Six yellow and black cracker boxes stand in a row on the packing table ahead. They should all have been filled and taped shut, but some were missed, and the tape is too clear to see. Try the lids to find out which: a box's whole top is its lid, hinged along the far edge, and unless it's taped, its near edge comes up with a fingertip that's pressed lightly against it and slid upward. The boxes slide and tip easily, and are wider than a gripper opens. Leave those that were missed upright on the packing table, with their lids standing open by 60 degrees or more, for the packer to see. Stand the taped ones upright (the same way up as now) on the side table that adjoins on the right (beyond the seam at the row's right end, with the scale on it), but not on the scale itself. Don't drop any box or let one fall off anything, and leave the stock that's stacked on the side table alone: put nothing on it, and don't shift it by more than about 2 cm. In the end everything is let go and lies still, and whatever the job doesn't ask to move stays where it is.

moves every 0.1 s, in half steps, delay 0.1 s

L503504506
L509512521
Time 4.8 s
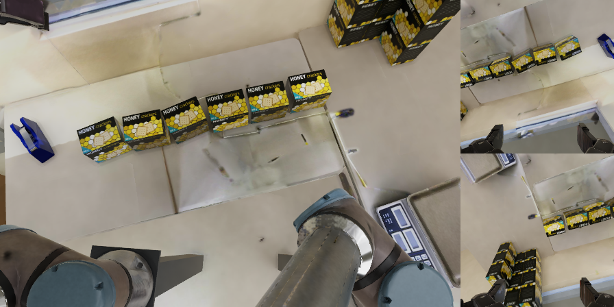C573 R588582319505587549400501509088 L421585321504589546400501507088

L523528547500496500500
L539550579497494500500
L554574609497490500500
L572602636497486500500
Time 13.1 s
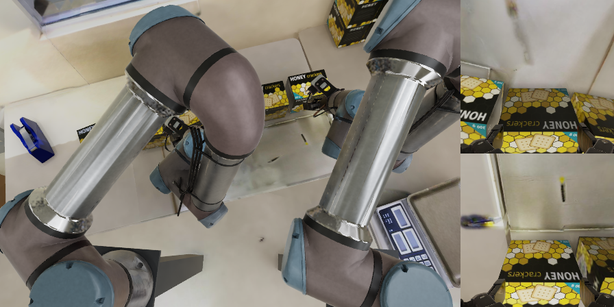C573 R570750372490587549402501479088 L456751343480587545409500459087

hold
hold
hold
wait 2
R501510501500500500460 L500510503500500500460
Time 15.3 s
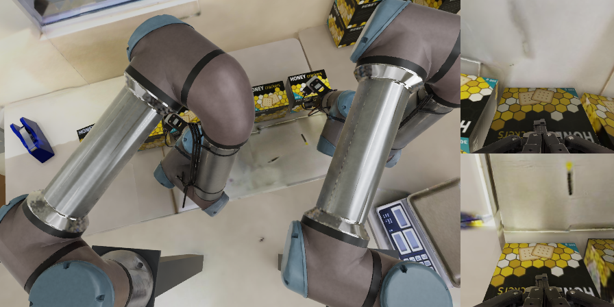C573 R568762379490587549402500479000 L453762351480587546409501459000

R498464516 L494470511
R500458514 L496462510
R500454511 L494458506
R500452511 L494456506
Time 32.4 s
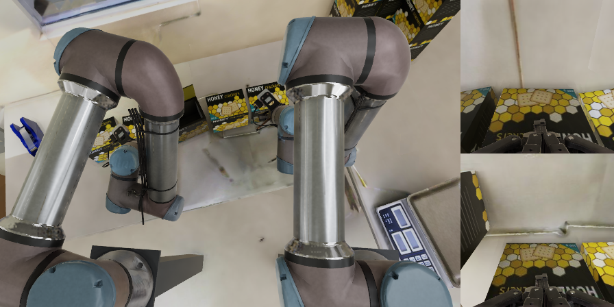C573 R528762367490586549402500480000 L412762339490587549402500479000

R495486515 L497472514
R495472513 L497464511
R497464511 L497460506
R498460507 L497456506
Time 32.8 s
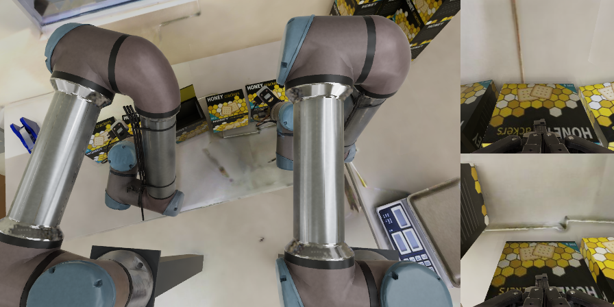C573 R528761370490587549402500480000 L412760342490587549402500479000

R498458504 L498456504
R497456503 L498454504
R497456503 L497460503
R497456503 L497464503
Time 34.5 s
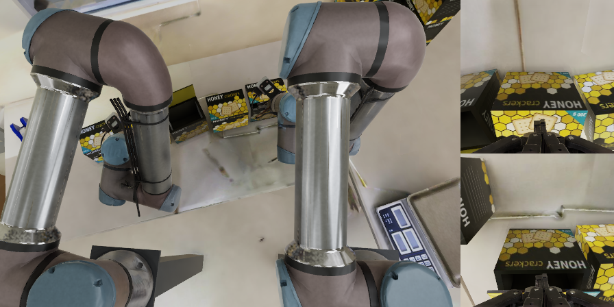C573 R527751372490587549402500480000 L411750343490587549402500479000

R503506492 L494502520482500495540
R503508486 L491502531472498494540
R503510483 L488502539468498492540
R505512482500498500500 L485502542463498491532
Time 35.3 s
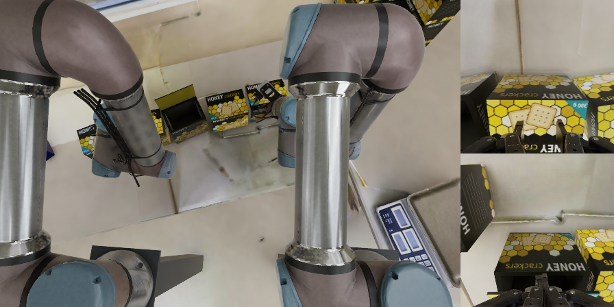C573 R528752369490586549402500480000 L409751349493595530402500478042

R505520487 L485500545461496491500
R503520492 L486500546463496491500
R503522494 L486500546465498492500
R503522497 L488502548466498491500
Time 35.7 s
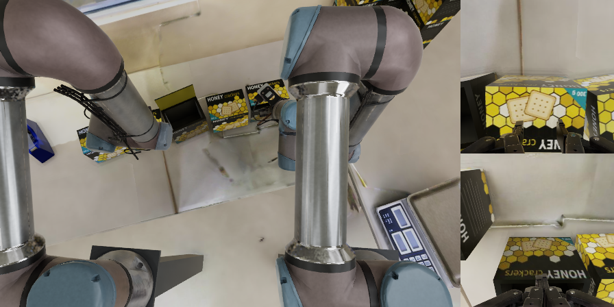C573 R528754367490587549402500479000 L407752355497599512403500476043

R501522499 L488502545468498492500
R500520503 L489502546470498492500
R500518506 L489502546473500492500
R498512510 L489502546475500494500
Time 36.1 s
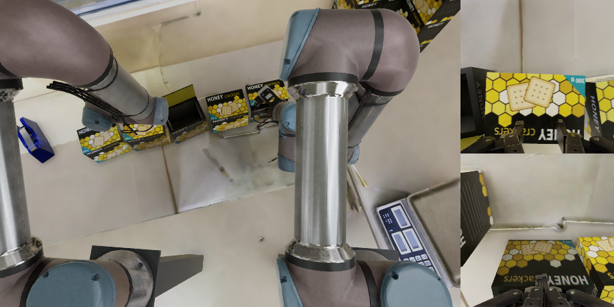C573 R528756367490587549402500479000 L406753360501600498403500476043

R497506514 L489506546477500494500
R495502515 L489510544476500495500
R497498517 L489512544476500495500
R497496517 L489518541475500494500
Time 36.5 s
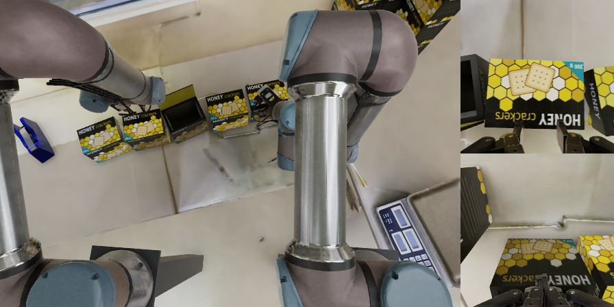C573 R528757368490587549402500479000 L405753366503599488403500476043

R497492520 L492524538475500494500
R497490520 L494532531482500495500
R497490520 L495538524489500497500
R497488520 L495544515493500498500
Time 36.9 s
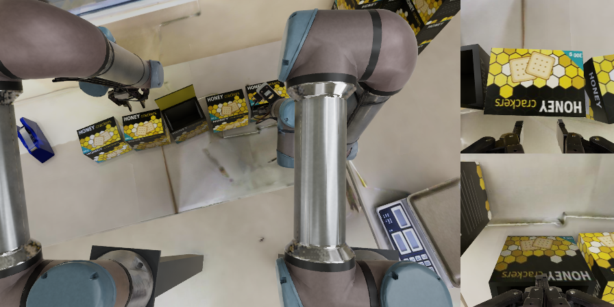C573 R527757370490587549402500479000 L404755370505598479403500476043

R497486520 L497548508
R498484518 L498550504
R497484517 L499550501
R498482516 L500550500
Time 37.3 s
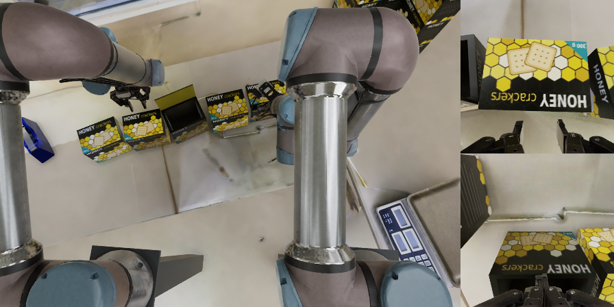C573 R527755372490587549402500479000 L403760372506597476403500476043

R498482516 L500552500
R497482514 L503550494
R498482513 L503548489
R498482513 L506538477
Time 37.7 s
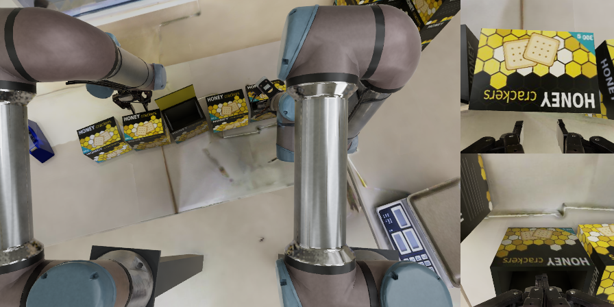C573 R527753374490587549402500479000 L403766371506597476403500476043

R498480513 L508528470
R498480513 L509518461
R497482514 L512512455
R497482514 L512508452
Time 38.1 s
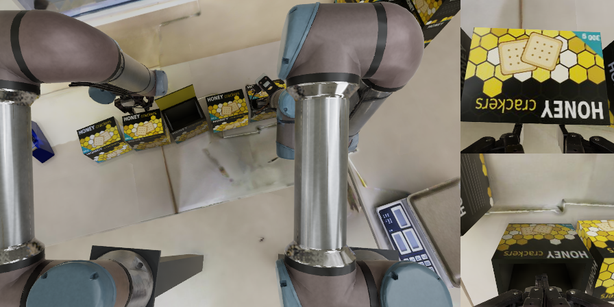C573 R526751375490587549402500479000 L404769368506597476403500476043

R497482514 L512504452
R498482516 L514500454
R498482516 L512500455
R498482516 L512500455
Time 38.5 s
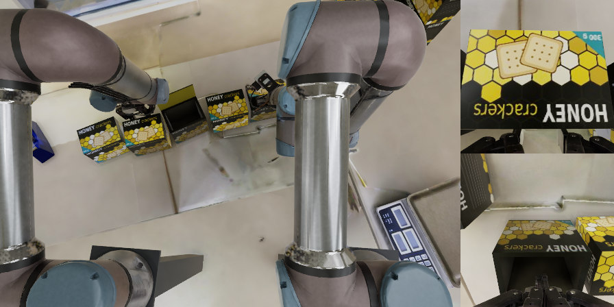C573 R526749376490587549402500479000 L405770362506597476403500476043

R498482516 L512500455
R498484516 L514500454
R498484516 L514498456
R497484517 L515498455
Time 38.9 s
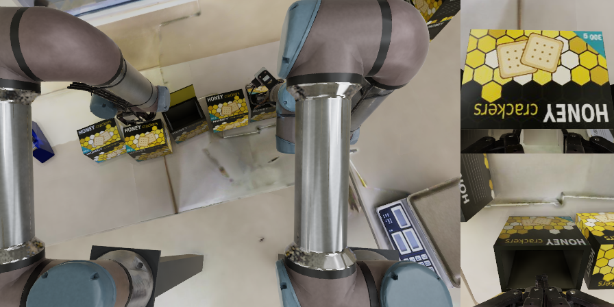C573 R526747378490587549402500479000 L406770357506597476403500476043

R497484517 L514498456
R497484517 L514500454
R497484517 L512500455
R498486518 L512500455
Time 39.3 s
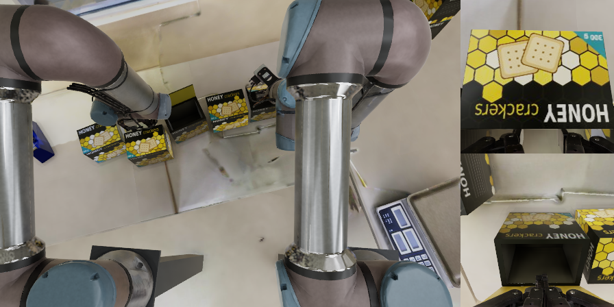C573 R525746380490587549402500479000 L408770351506597476403500476043

R497486520 L512500455
R497486520 L514498454
R497486520 L512498455
R497486520 L512498455
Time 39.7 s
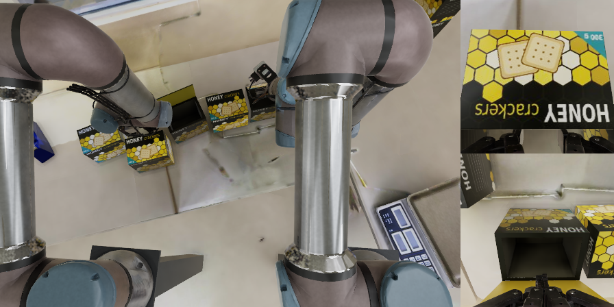C573 R525744381490587549402500479000 L409770345506597476403500476043

R497486520 L512500455
R497488520 L514500454
R497488520 L514500454
R497490520 L514500454
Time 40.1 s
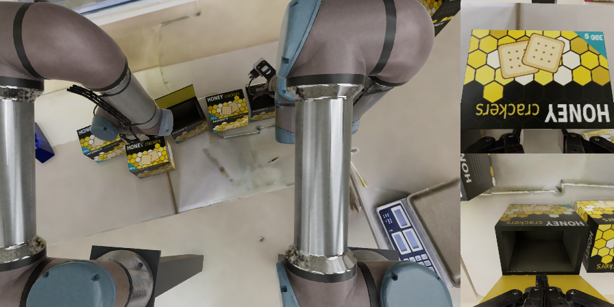C573 R525743383490587549402500479000 L411770340506597476403500476043

R497490520 L514500456
R495490521 L512496461
R495490521 L509494466
R495490521 L505486485
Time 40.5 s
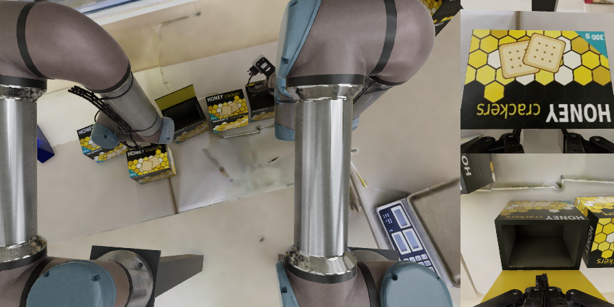C573 R524742386490587549402500479000 L412770334506597476403500476043

R497492523 L501478501
R497492523 L498470513507500502500
R497492523 L497464520514500503500
R497492523 L497460517525500506500
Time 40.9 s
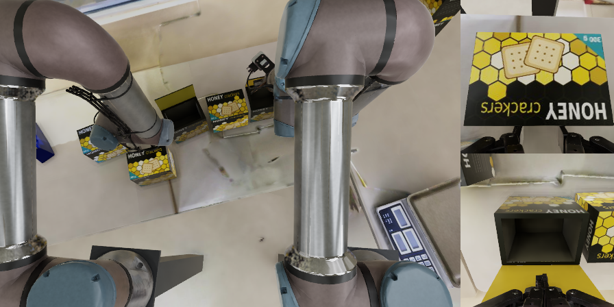C573 R524741388490587549402500479000 L412768333506597477403500476043

R495492521 L497456517537500509500
R497494517 L498464513532500508500
R497494517 L498466510535500508460
R498494516 L500466508537500509460
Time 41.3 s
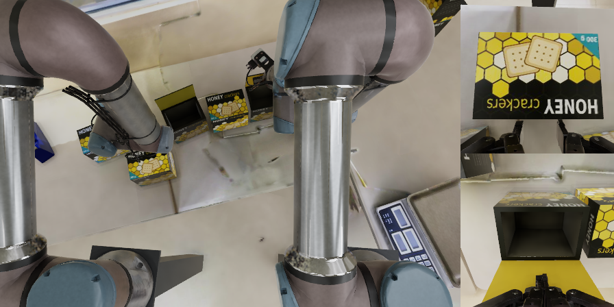C573 R523740390490587549402500479000 L412764335503599487403500476043

R497494514 L500468506535500508460
R500486508 L500464506541500511490
R500478503 L500460506548500512468
R503470494 L500458503552500514483
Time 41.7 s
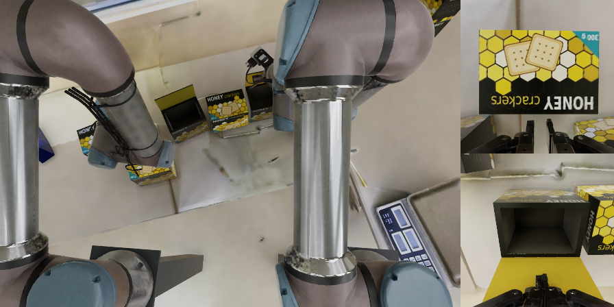C573 R523740391490587549402500479000 L412759336499600504403500476010

R503466486 L498454504556500515500
R505462479 L498450504559500515500
R508462476 L498448504561500514500
R507470482 L499460501546500511500
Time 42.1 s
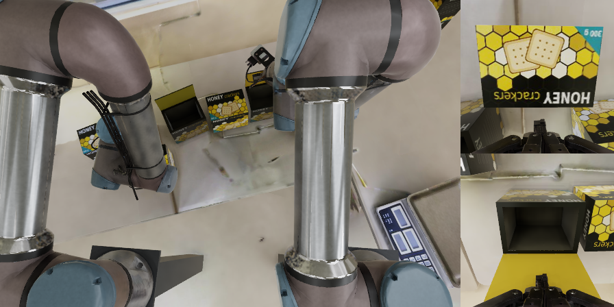C573 R523736390490587549402500479000 L412754337493596527403500476000

R505478487 L500472500532498508500
R503486494 L499484499518498505500
R503492497 L500492497508498503500
R503496500
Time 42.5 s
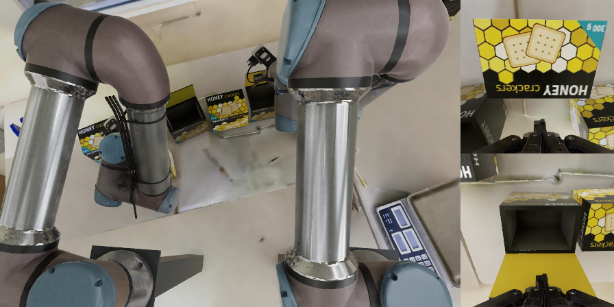C573 R523733388490587549402500479000 L412750337490590542403500476000

hold
hold
hold
hold
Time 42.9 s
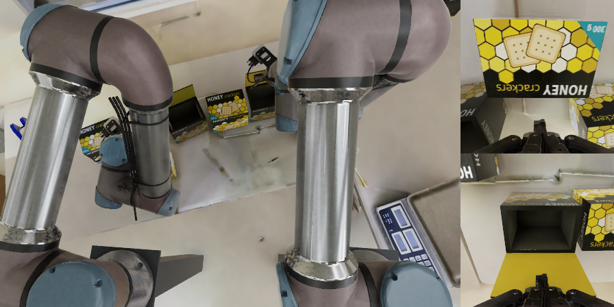C573 R524733388490587549402500479000 L412750337489590543403500475000

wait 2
L479502495500498500500
L427504482503492500500
L362506460507484502500
L309506434510478502500
L290506417514474503500
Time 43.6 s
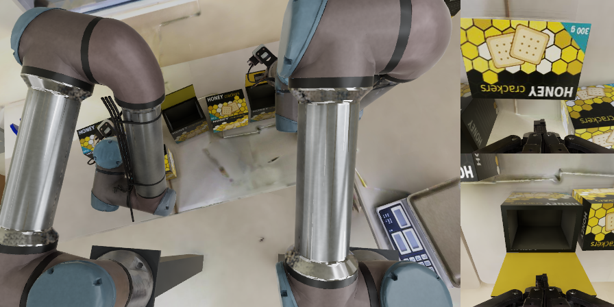C573 R524733388490587549402500479000 L404750335487589543404500472000

L316504418511476503500
L370502437508482503500
L420500460506490503500
L458498479504494502500
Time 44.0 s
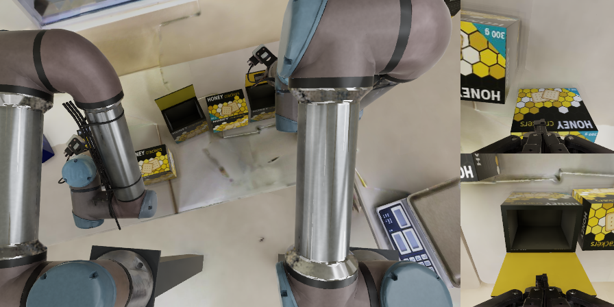C573 R524733388490587549402500479000 L383751326483587545407500464000

L480498491
L492498497
L497500500
L499500501
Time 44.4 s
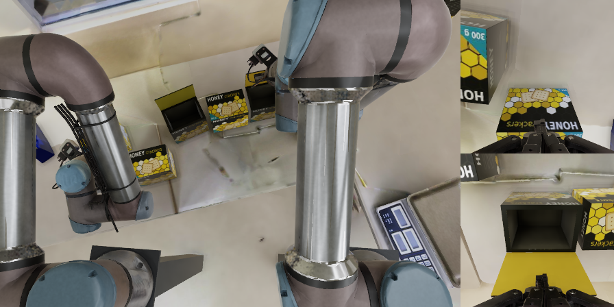C573 R524733388490587549402500479000 L378751324481587546408500461000

hold
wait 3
R475514480
R419544430500498500500
R357580363
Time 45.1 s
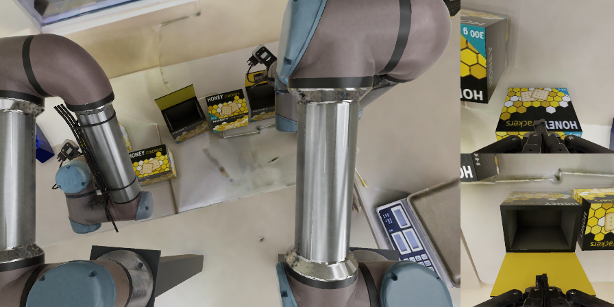C573 R523733387490587549402500479000 L378751324481586546408500461000

R310606297500496500500
R342590321
R350586306
R389566335
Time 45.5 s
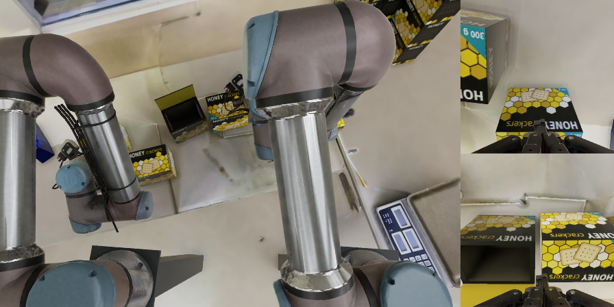C573 R504744369489587549402500478000 L378751324481587546408500461000

R422546378
R454530420
R477516456
R489508477
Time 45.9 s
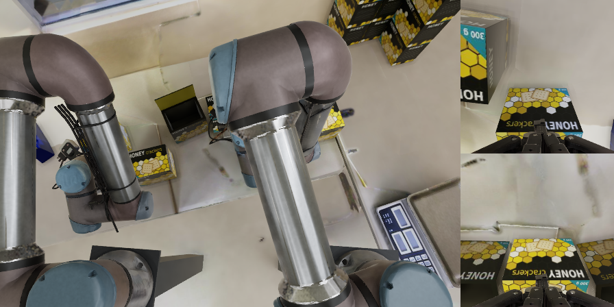C573 R493750354489587549403500478000 L378751324481587546408500461000

R495504489
R497502494
hold
hold
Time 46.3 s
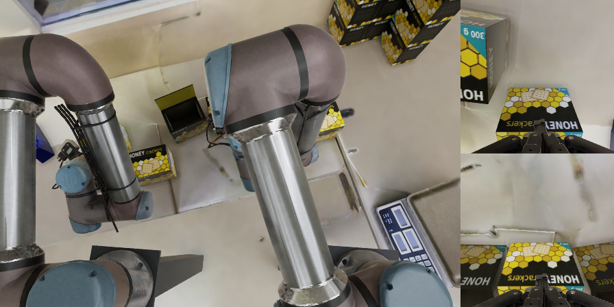C573 R492751351489587549403500478000 L378751324481587546408500461000

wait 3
R501510504 L499510501
R501520507 L497522503
R500532508 L497532506
R500538511 L497542506
R500542511 L496544507
